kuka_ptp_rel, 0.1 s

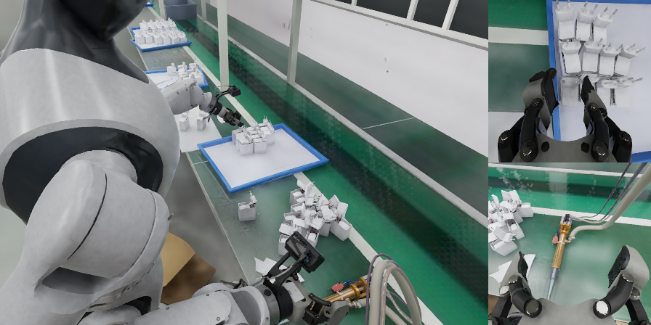R joints -127 -78 97 -135 -79 -5 16, 350 -244 191, 94 14 -29, 16 -99 2, 121. L joints 63 -51 -112 -47 59 -42 -36, 497 621 108, 77 -8 -63, -1 -99 12, 33. Camera 52 -552 768, 30 76 -57, 93 -37 0

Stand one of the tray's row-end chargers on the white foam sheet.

L: PTP_REL {A1 0.06, A2 0.12, A3 0.34, A4 0.00, A5 -0.29, A6 0.15, A7 -0.04}
L: GRIP(23.8)
